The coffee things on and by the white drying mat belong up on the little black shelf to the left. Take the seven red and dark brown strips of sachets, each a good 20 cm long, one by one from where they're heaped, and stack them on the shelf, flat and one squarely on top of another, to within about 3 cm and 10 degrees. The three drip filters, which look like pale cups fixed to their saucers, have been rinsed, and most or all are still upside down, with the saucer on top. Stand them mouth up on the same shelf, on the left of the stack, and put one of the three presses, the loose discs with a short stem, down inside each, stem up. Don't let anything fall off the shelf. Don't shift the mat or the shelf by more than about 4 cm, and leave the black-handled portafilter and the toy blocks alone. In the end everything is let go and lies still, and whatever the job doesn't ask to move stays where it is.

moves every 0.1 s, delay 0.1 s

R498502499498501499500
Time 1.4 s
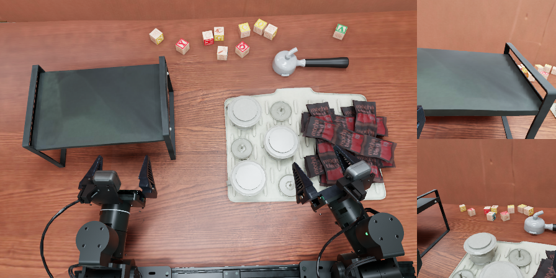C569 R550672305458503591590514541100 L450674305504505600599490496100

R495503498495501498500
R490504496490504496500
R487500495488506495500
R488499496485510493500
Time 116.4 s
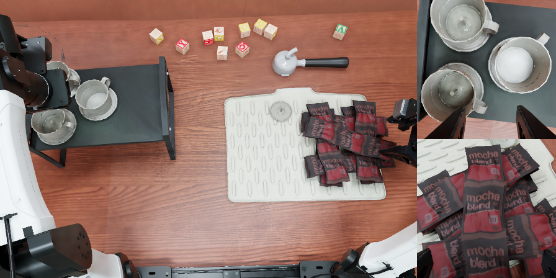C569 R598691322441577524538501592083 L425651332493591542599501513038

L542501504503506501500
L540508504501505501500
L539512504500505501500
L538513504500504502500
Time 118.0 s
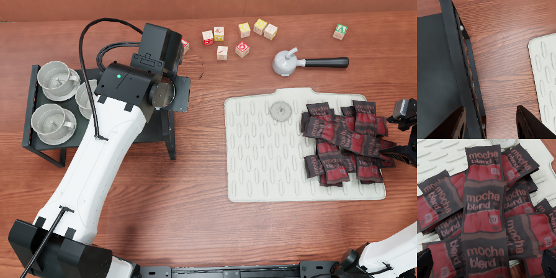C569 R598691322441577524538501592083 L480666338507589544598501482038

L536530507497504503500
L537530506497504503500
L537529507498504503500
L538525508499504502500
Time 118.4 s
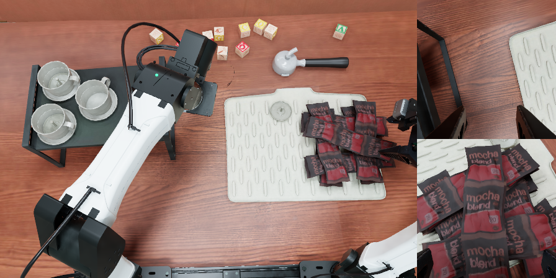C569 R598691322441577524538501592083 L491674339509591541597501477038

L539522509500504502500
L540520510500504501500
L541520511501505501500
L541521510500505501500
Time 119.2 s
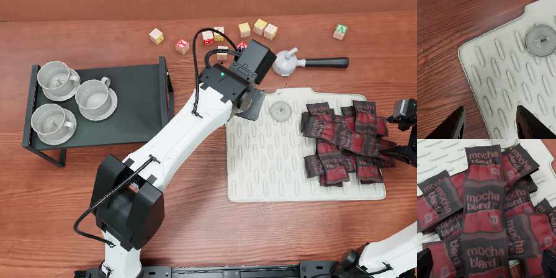C569 R598691322441577524538501592083 L519687342514592537593501464038

L543523508500506501500
L543524507500506501500
L541524506500506501500
L528519504500504502500
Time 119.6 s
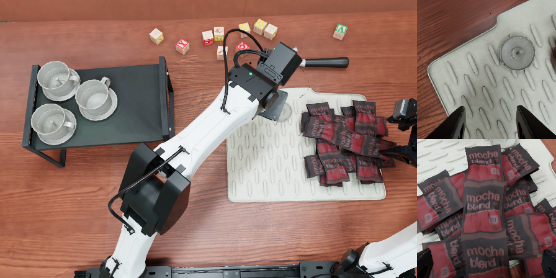C569 R598691322441577524538501592083 L531691345516592537591500458038

L523520504499503502500
L520520505499503502500
L521522505499503501500
L518522502499503502500
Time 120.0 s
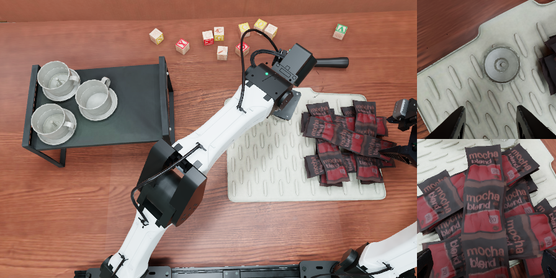C569 R598691322441577524538501592083 L537695347517592536590501456038

L514521501499503502500
L510519502499502502500
L508519503
L508519504
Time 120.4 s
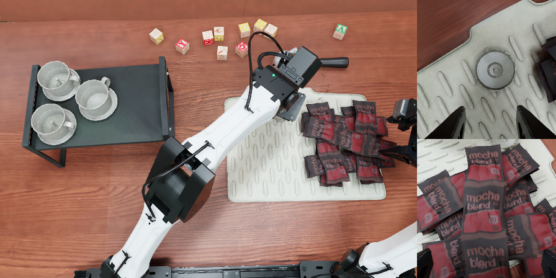C569 R598691322441577524538501592083 L539698347517592536589501455038

L507520504
L508519504
L507518504
L507515504
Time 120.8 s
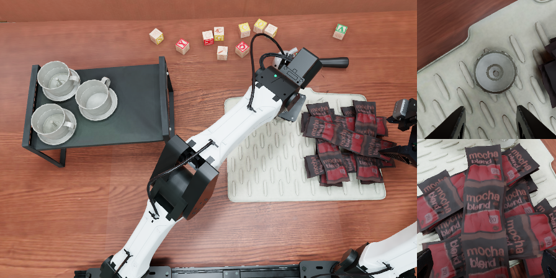C569 R598691322441577524538501592083 L540701348516592535589501455038

L506512503
L506511503
L506510502
L506511502
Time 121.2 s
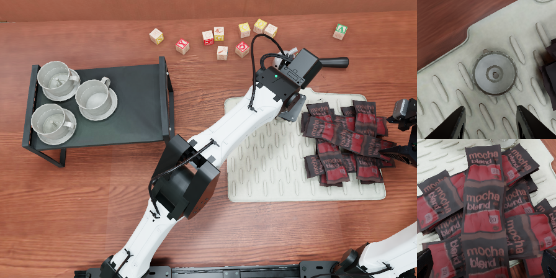C569 R598691322441577524538501592083 L540701348516592535589501455038

L505511502
L504510501
L503506500
L503501500
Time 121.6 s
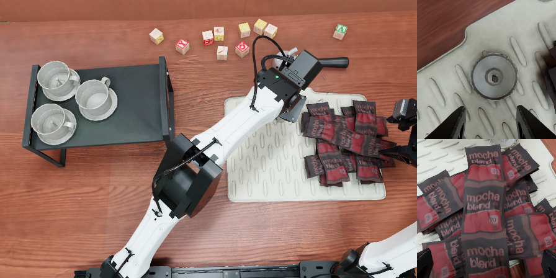C569 R598691322441577524538501592083 L541704349516593534589501455038

L502499500
hold
hold
hold
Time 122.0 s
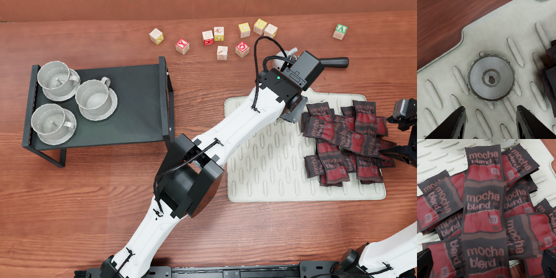C569 R598691322441577524538501592083 L542704349516592535589501454038

L502505504
L504511507
L506519510
L505524510
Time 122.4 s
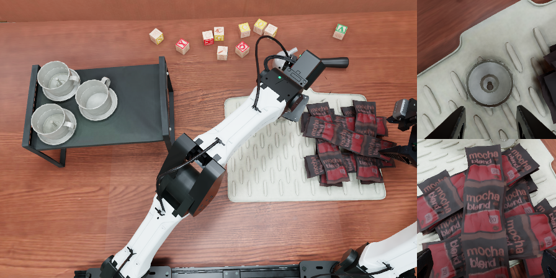C569 R598691322441577524538501592083 L544707351517592535589501454038

L504523510
L502517508
L501511508
L500509507
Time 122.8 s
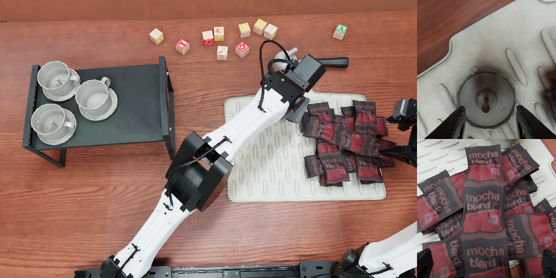C569 R598691322441577524538501592083 L545713353516592534588502453038

L499509507
L498510506
L497510506
L498510506
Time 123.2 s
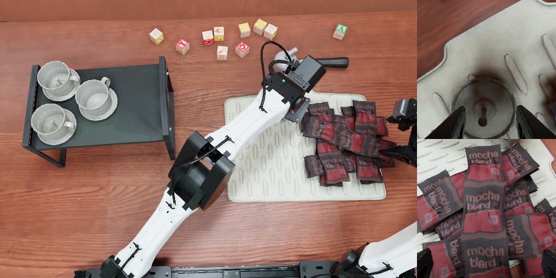C569 R598691322441577524538501592083 L546716354517592535588502453038

L498508506
L497506504
L496504503
L496502503
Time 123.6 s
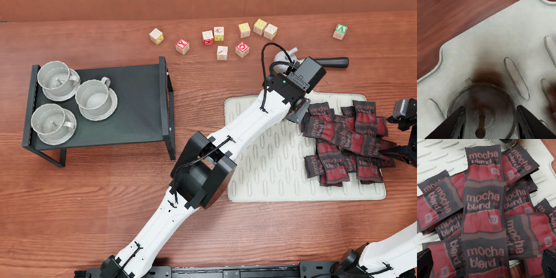C569 R598691322441577524538501592083 L547717354517592535588502453038

L495503502
L495503502
L496503501
L496503501
L496503501
L497503501
L497503500
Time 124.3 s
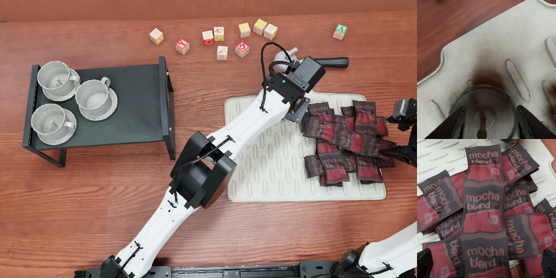C569 R598691322441577524538501592083 L546717355517592535588502453038

L499502499
L499502498
L500502498
L500502498
L500502498
L500502499
L500502499
L500502499
hold
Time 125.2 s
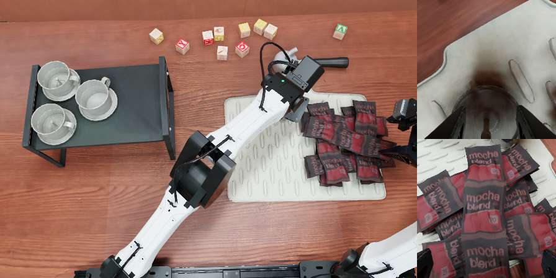C569 R598691322441577524538501592083 L546718355517592535589502454038

hold
hold
L500499500500501500462
L500499500500501500462
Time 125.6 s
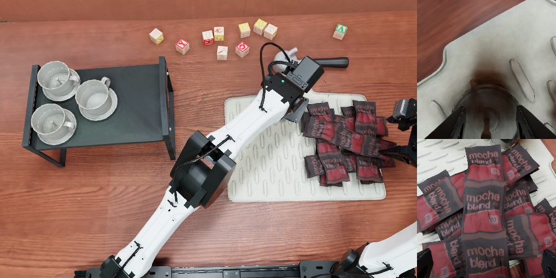C569 R598691322441577524538501592083 L546718355516592535589502454013

L500499500500501499488
L501499500500500499495
L501499500500500500495
L501497501501500499495
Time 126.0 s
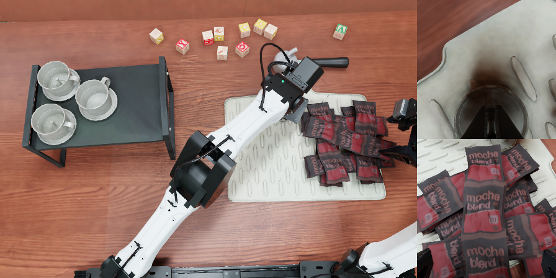C569 R598691322441577524538501592083 L546718355516593534588502453006

L500489501
L500481500500500500495
L492469499
L489457503502499498495
L489459504503499497495
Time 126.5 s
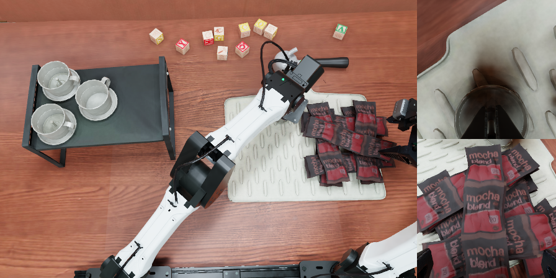C569 R597691322441577524538501592083 L543717353513594531588503453006

L481449504504499496495
L475443503505499496495
L471440503505499496495
L478448505506499495495
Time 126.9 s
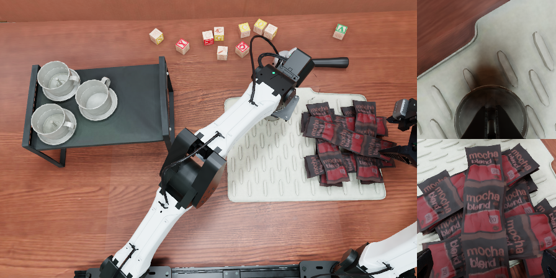C569 R597691322441577524538501592083 L535709352512595530589503455006

L477452503505499496495
L474455500504500497495
L470453498504500497495
L475455499504500497495
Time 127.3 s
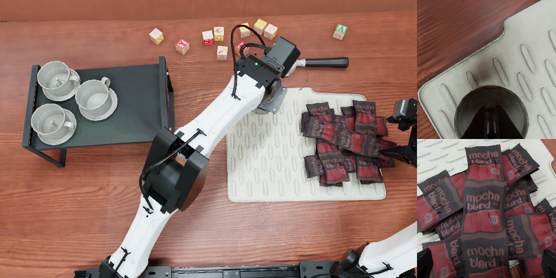C569 R597691322441577524538501592083 L526701353513594531590503456006

L474453499505500497495
L472454497504500497495
L467454495503499498495
L474458498504499497495
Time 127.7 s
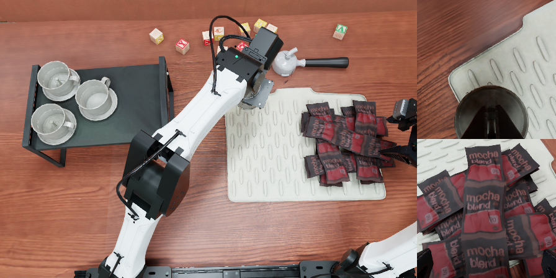C569 R597691322441577524538501592083 L517692352513594532590502457006

L474458498504500497495
L472458495503500498495
L467456494503500498495
L474459497504500498495
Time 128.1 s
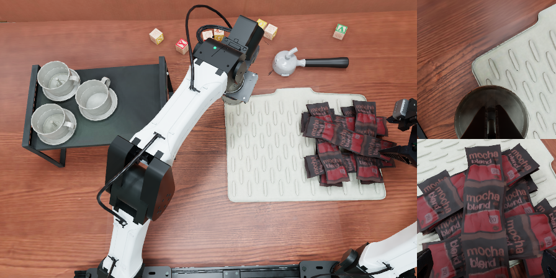C569 R597691322441577524538501592083 L507684352512594532591502459006

L473459496504500497495
L472459495504500498495
L468455496505500497495
L474457498506500497495
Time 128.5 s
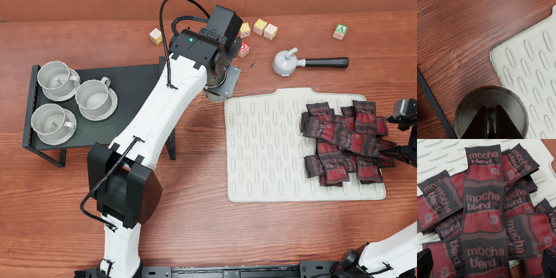C569 R597691322441577524538501592083 L497678351511595530592502460006

L474456498506501497495
L472455496506501497495
L477458498507501497495
L474454499508500497495
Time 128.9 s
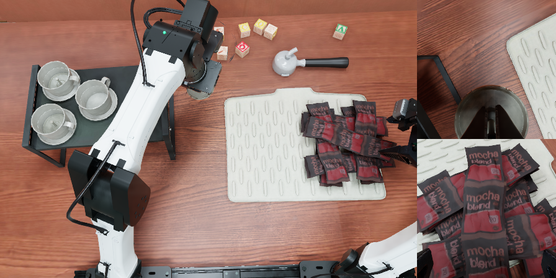C569 R597691322441577524538501592083 L487671350511595530592502462006

L472453497507500497495
L465453496507500497495
L462453497508500497495
L462455496508501497495
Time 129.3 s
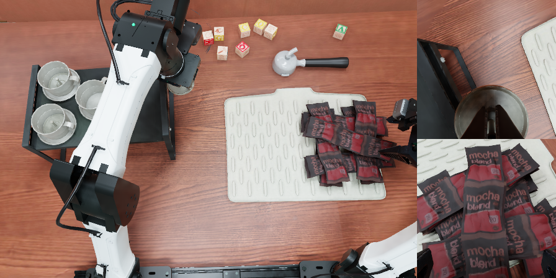C569 R597691322441577524538501592083 L476665349510595529593501464006

L463458495508501497495
L463462495508501497495
L462465494507501498495
L461469493507502498495
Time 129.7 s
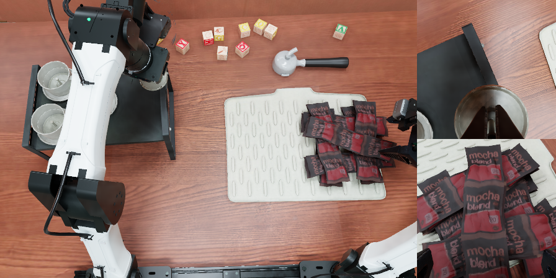C569 R597691322441577524538501592083 L462660349511595530594500466006

L461473493508502499495
L461479492507502499495
L462485491506502499495
L463492491505502499495
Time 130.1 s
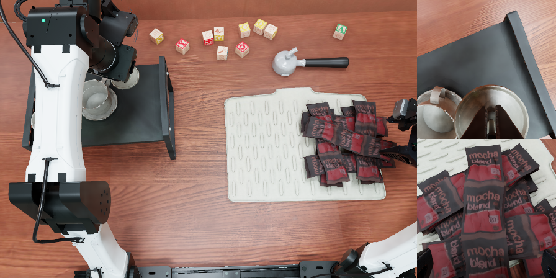C569 R597691322441577524538501592083 L447657347511594533595500468006

L465495493505502499495
L479492493505503499495
L483490494505503499495
L486489495506503500495
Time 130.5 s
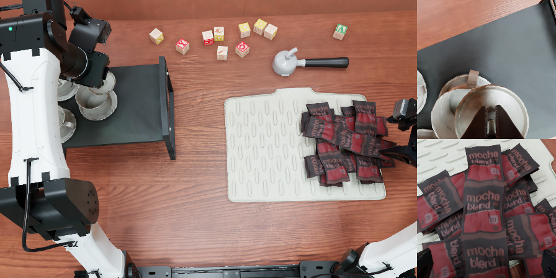C569 R597691322441577524538501592083 L436661346511594532595499469006

L484490495506502500495
L486491494505502500495
L492492495505502500495
L496492496506502500495
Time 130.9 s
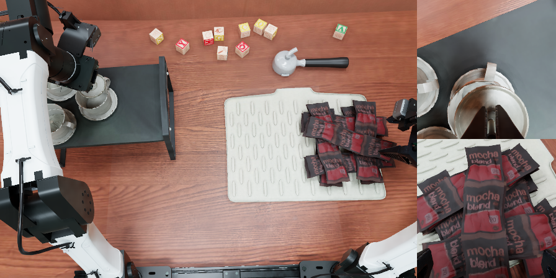C569 R597691322441577524538501592083 L430663346512594532595499468006

L499493496505502499495
L500492496505501499495
L500492496505501500495
L500492496505501500495
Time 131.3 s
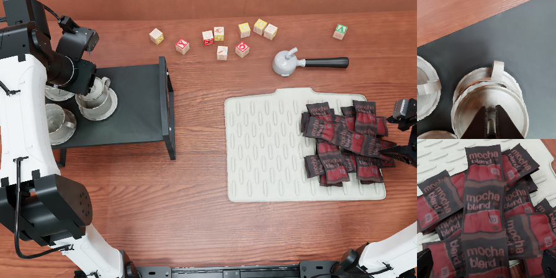C569 R597691322441577524538501592083 L429666345512594532595499468006

L499490496505500500495
L500487497505500500495
L501485497505500500495
L502484497506500500495
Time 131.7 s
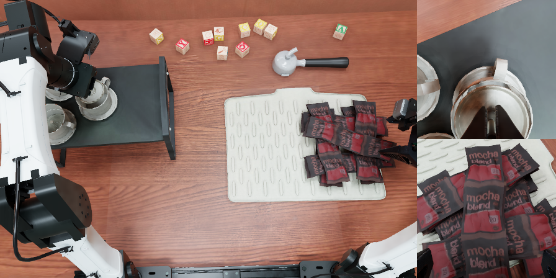C569 R597691322441577524538501592083 L429667345512594532595499468006

L502484497506500500495
L502484497505500500495
L501486498504500500495
L501492499
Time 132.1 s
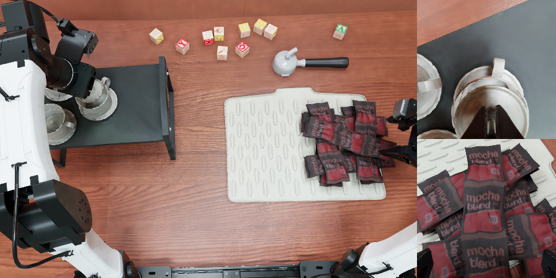C569 R597691322441577524538501592083 L429664344512593536595500467006

L500497500
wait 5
L499502501
L499505501
L499508500
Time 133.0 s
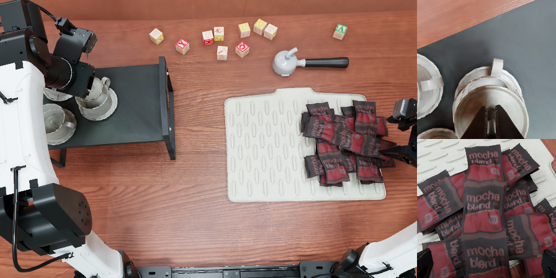C569 R597691322441577524538501592083 L429664345512592537595501468006

L500512498
L499514498
L500511498
L500508498
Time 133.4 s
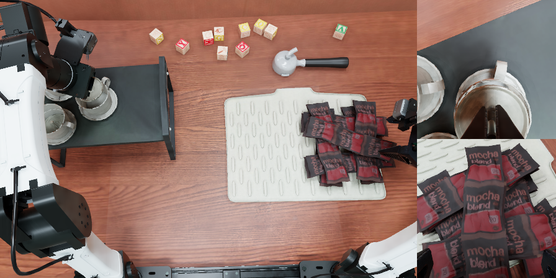C569 R597691322441577524538501592083 L429666345512592537595501468006

L501505498
L501505498
L501505498
L501505499
L500504499
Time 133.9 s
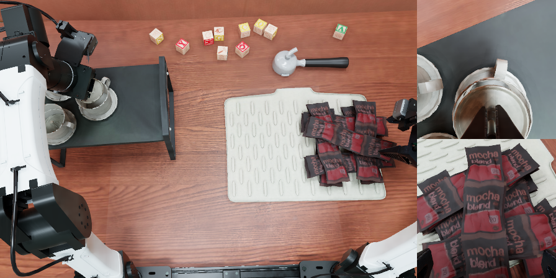C569 R597691322441577524538501592083 L429667345512592537595501468006

L500503499
L500502500
hold
hold
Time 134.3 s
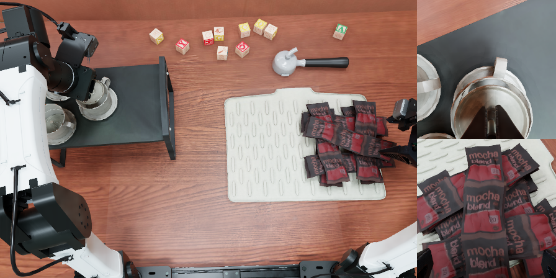C569 R597691322441577524538501592083 L429667344512592536595501468006

hold
R499505500 L500503500
R497510501 L500506500
R494521501500498500500 L500510500
R490528501499497501500 L500511499
R490523500498498501500 L500507498
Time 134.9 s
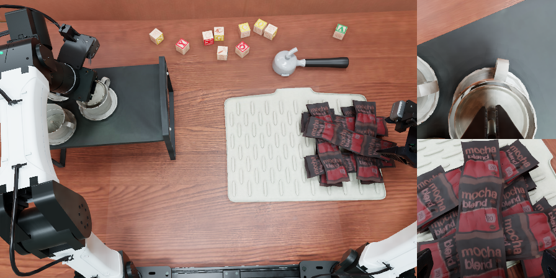C569 R597695323442578525537498593083 L429670345512592536595500467006

R490523499498498502500 L501508498
R492521499 L500509499
R492522499498499502500 L500511498
R492520499497500502500 L500510498
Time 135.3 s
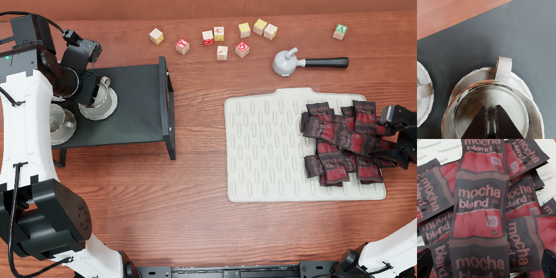C569 R595702323442578524535498594083 L429675345512592536595500467006

R492517499497500502500 L501508498
R493515499497500502500 L501506499
R493514499498500502500 L500505498
R493514498498500502500 L500505498
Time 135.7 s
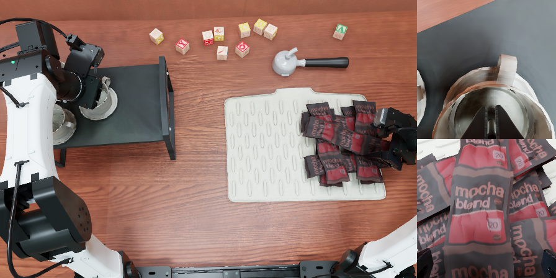C569 R594705324442578524535498594083 L429678345512593536595500467006

R493514498498500502500 L500506498
R494513499498500502500 L500504499
R495510498498500503500 L500502499
R495507498498500503500
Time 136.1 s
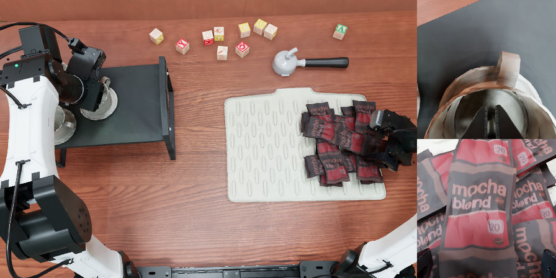C569 R593707324442578523535498594083 L429680345512593536595500467006

R496505498498500502500
R496505498
R496505498
R496504499
R497503499
